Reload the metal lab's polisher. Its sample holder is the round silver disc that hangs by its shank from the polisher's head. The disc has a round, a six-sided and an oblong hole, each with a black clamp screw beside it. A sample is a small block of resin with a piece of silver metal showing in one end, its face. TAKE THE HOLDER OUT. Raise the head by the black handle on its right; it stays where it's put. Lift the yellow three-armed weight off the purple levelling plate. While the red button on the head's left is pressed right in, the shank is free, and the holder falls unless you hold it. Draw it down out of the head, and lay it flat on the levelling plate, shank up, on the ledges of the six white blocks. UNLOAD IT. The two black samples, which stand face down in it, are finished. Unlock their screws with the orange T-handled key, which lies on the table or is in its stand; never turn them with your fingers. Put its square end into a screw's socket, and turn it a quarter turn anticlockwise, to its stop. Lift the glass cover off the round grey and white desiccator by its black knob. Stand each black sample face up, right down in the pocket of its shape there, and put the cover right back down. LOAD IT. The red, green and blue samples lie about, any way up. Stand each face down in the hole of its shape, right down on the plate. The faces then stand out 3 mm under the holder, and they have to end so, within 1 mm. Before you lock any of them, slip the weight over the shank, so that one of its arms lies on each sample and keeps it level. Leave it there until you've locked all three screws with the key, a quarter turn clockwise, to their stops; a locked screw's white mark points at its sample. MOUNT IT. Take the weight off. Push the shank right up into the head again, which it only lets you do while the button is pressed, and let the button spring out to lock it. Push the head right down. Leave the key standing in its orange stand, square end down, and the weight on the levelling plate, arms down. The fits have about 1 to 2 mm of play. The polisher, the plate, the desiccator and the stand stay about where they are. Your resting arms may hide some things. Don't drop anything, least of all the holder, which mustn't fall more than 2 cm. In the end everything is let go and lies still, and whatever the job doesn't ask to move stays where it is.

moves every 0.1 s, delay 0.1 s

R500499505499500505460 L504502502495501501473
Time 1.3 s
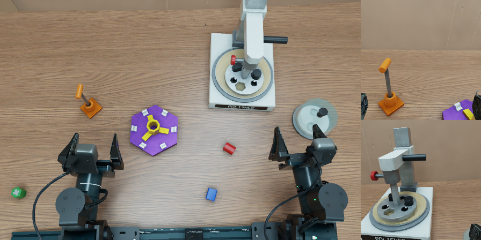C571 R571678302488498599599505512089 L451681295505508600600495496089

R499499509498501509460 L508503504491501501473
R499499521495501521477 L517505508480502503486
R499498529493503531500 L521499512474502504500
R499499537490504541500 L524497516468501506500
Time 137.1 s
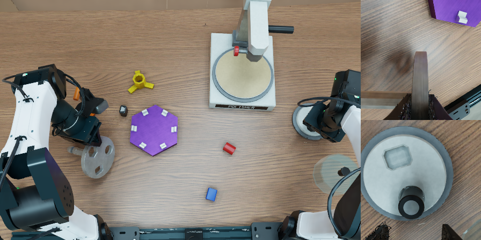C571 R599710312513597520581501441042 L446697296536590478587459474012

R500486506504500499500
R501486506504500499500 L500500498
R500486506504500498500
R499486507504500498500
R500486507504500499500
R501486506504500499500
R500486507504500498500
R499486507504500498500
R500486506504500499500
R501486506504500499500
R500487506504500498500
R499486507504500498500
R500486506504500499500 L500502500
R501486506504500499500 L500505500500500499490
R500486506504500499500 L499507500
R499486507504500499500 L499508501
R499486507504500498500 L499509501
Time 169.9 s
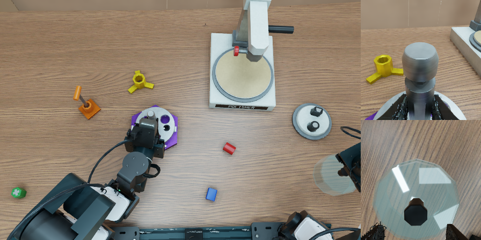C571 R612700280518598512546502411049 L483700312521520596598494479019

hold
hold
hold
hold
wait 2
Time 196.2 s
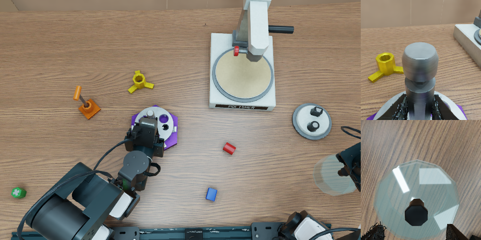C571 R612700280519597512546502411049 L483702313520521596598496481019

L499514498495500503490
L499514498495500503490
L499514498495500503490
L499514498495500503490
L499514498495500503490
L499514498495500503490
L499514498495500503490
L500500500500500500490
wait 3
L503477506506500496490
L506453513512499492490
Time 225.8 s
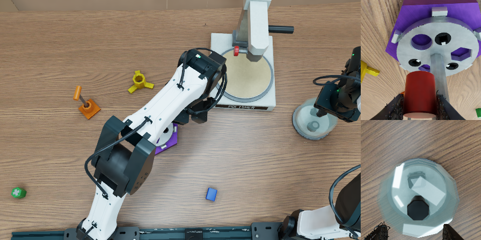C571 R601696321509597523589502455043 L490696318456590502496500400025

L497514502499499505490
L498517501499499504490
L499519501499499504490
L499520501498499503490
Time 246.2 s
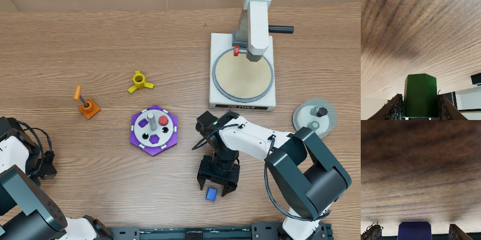C571 R524723267481584448596503471054 L390709265454579459565499424028

L499488502
L498492504
L496492506503500501490
L496492506503500501490
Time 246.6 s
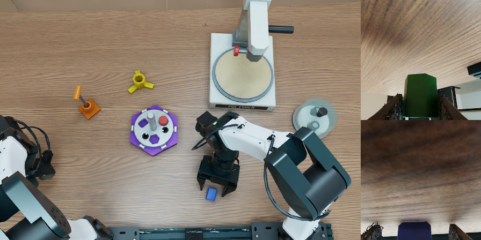C571 R524723267482584448596503471054 L390708265454579458565497424028

L496492506503500501490
L496492506503500501490
L496493506503500501490
L497494505503500501490
L499497503
L499498502
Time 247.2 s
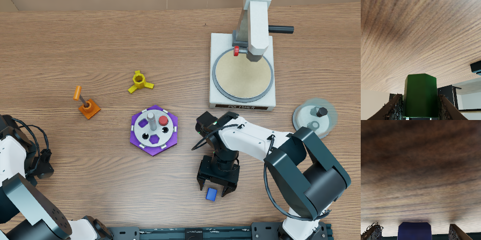C571 R524724267482584448596503471054 L390706265453579460564499424028

L499498502
L499499502
L499499502
L499499502
L499499502
L499499502
L499499502
L499499502
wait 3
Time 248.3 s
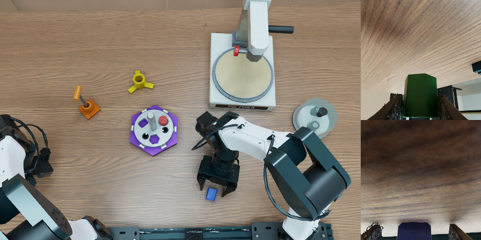C571 R524724267482584448596503471054 L390706266453579460565500424028

hold
R500500500500500500460
R500500500500500500460
R500500500500500500467
R500500500500500500476
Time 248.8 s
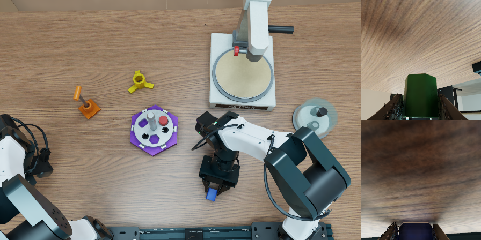C571 R524724267482584448596503471025 L389706266453579461565500424028

R500500500500500500476
R500500500500500500476
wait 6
R496490505503500502490
R492479510505500504490
R492468511507500504490
R492459513510499505490
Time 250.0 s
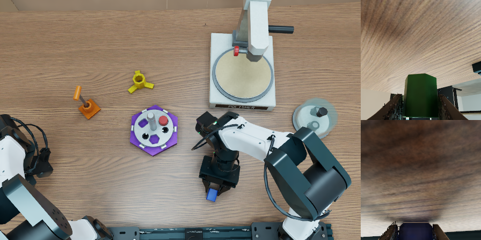C571 R524721267482583448596503471025 L389706266453579461565500424028

R491460520520496505490
R492465525528493504490
R494475531538490502490
R494482538545489501490
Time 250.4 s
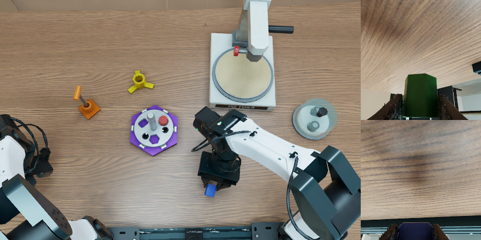C571 R520712271479592466597514480025 L389706266453579461565500424028

R499488539549488499490
R506492537549489496490
R509493539550490495490
R509491541552490495490
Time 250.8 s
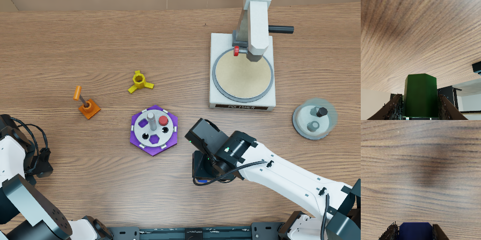C571 R516711281475596511597525504025 L389706266453579461565500424028

R510489541553489495490
R511487541553489494490
R512489539550490493490
R513491536547492491490
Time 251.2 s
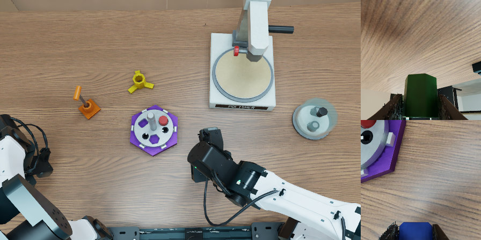C571 R513710292465575555593522529025 L389706266453579461565500424028

R515500527537494489490
R515508519527497488490
R516516510515499487490
R515517505508500488490
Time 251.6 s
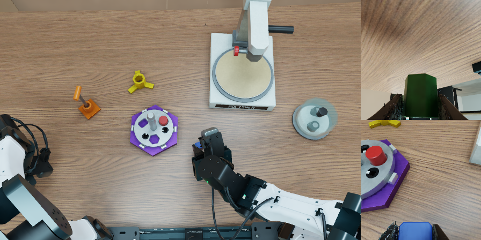C571 R515713298462556573591508541025 L389706266453579461565500424028

R510507504505501492490
R506500504504501495490
R504495505504502497490
R504494505504502498490
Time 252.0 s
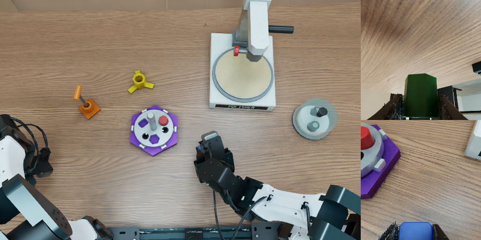C571 R517716298464558574591503542025 L389706266453579461565500424028

R503494505504502498490
R503494505504502498490
R503495505503502498490
R503494505503502499490
R503494505503502499490
R503494505503502499490
R503495505503502499490
R503495505503502499490
R503495504503502499490
R503495504503502499490
R503495504503502499490
R502495504503501499490
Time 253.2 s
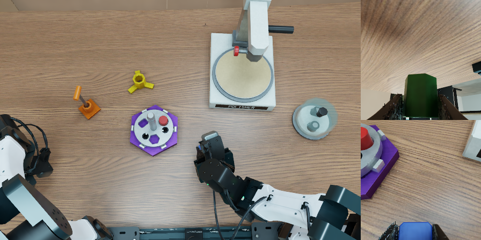C571 R517716298465557574591502541025 L389706266453579461565500424028

R502495504503501499490
R502495504503501499490
R502495504502502499490
R502495504
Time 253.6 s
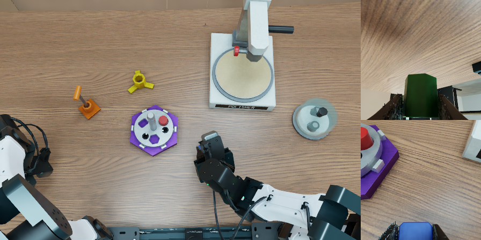C571 R517716299465557574591501541025 L389706266453579461565500424028

R502495504503502500490
R502495504503502500490
R502495504
R502496503
R502496503
R502498503
R502499503
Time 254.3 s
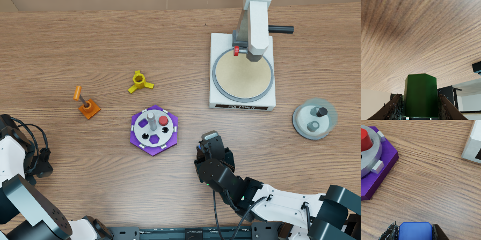C571 R517716299465557575591502541025 L389706266453579461565500424028

R502504502
R503507501
R503510501
R503510501
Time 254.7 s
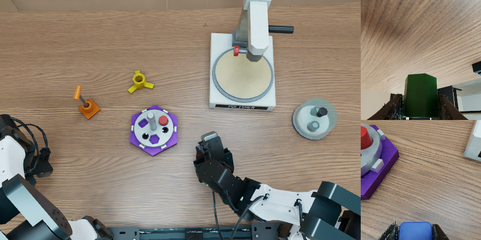C571 R517718299465556575591502541025 L389706266453579461565500424028

R503508501
R503505501
R504503501
R504503500
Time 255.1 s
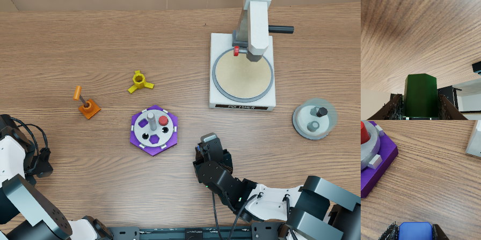C571 R516720299465555576591502541025 L389706266453579461565500424028

R504503500
R504503500
R504503500
R504503500
R504503500
R504503500
R504503500
R504503500
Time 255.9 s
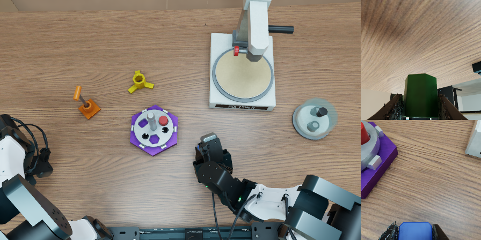C571 R516720299465554576591501540025 L389706266453579461565500424028

R504503499
R504503499
R504503499
R504503499
R504503499
R503503499
R503502499
R503502500
R502502500
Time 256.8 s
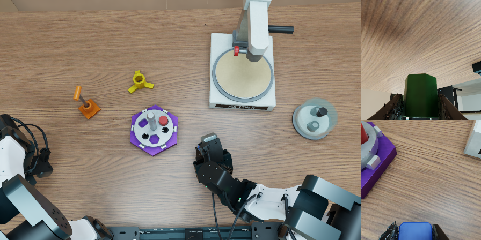C571 R517720299466554577592501540025 L389706266453579461565500424028

R502503499
R502502499
R502502499
R502502500
R502502499
R502503499
R502502499499500499526 L508498503502501497490
R502502499499500499526 L516496506505503494490
R502502500499500499521 L533491515512508487490
R497495503 L548489523518512481490
R491480504502500506500 L563487530523516474490
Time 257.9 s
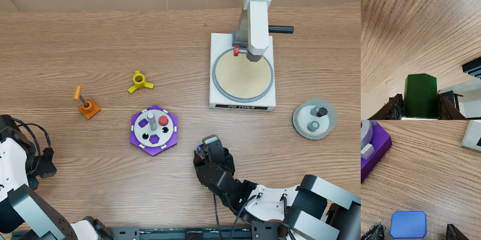C571 R518722298468557576592499540049 L397702267459586469561500421028

R486465504504501510500 L572488534525518469490
R487449501505499512500 L578488537527519466490
R489438497505498512500 L581486540528520465490
R490427500504489510500 L584484539528520464490
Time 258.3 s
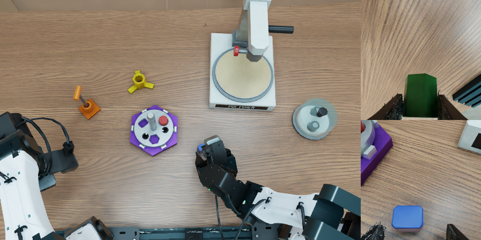C571 R521716296468558575591498541049 L417696274483598497547506412028

R488420504504481509500 L585482539528520463490
R484416512503467507500 L587480537528520463490
R481418515502456503500 L589478535527521462490
R477419514501446501500 L590477531526521461490
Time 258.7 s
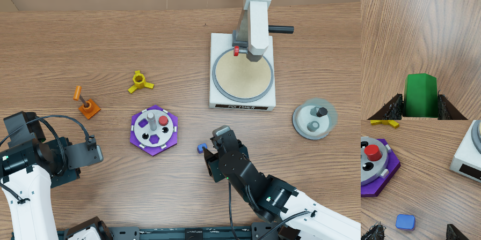C571 R524698299456562565584502555049 L439689285516595527532521408028

R472417510502438501500 L591480527523520460490
R470415508503435504500 L592480522521520460490
R471414507505434507500 L591479518519520460490
R470422507507440510500 L589479513516520459490
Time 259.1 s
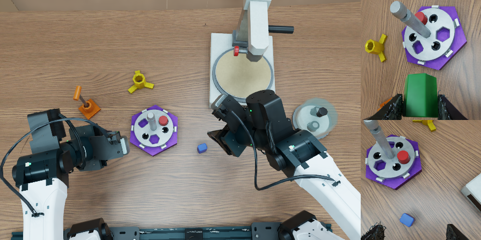C571 R523681303437574523547513587049 L464682298551570549521546414028

R469430510511447513500 L587481509513521460490
R468452508513460513500 L580486503507521462490
R468470507514472513500 L573492498502520466490
R474485502510483510500 L555505494494517474490
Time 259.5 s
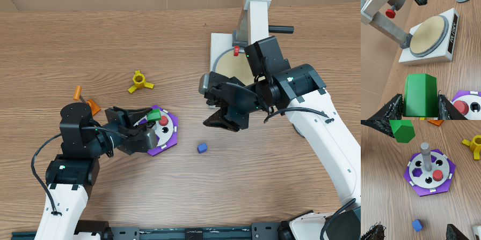C571 R515670307429570495507514599049 L488671307581528552522567430028

R478492498506490508500 L539513492489513482490
R484489500505494507500 L522517491487508490490
R490487499504496506500 L512517491488506495490
R493488498502497506500 L507516491491504497490
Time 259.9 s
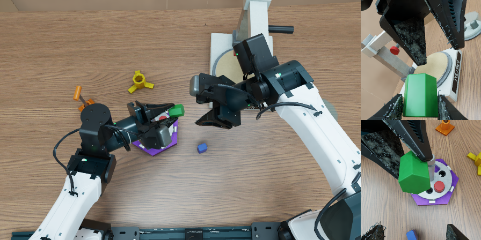C571 R512672307428569493501511599049 L497671307588518544525562425028

R494488498502497506500 L506515492493504498490
R494488498502497506500 L506515492494504499490
R494488498502497506500 L506516492494504500490
R494488498502497506500 L506516492494504500490
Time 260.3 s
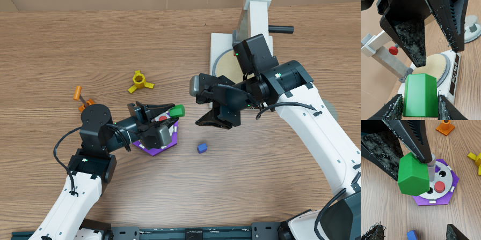C571 R512672307428569493501512599049 L497670307588517544526561425028

R494488499503497506500 L506515492494504500490
R495489499502497505500 L506515492494504500490
R497491499502498503500 L506515492495504500490
R498492499502499502500 L506515493495504500490
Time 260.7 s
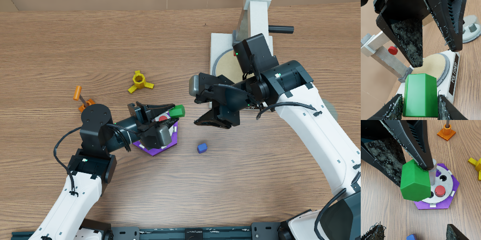C571 R510671307426567492499511599049 L497671307588517544526560425028

R498492500 L506515492495504500490
R498492500 L506515493495504500490
R498492500 L506515493495504500490
R498492500 L505515493495504500490
R498492500 L506515493495504500490
R498493500 L506515493495504500490
R498493500 L505515493495504500490
R499493500 L505515493495504500490
R499493500 L505515493495504500490
R499493501 L505515493495504500490
R499493501 L505515493495504500490
R499493501 L505512493496503500490
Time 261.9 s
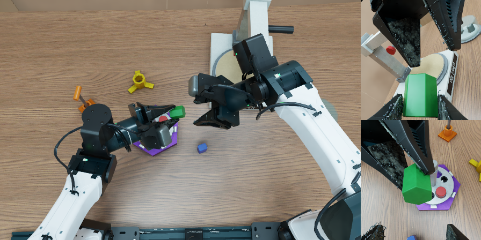C571 R510670306426566491498511599049 L497673307589518542525558423028

R499493501 L504506495498502500490
R499493501 L502502498
R499493501
R499494500
